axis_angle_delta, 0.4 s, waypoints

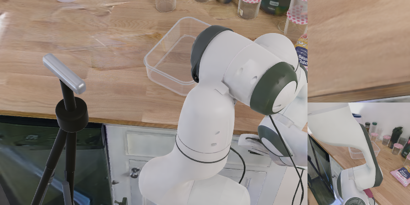R 326 -190 -91, 49 35 -80, -4 -91 -42, 0. Camera -571 47 1235, 63 5 -78, 7 -100 0

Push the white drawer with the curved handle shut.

position: 0.9 -0.3 0.7; rotation: -0.03 -0.97 -0.25 1.3
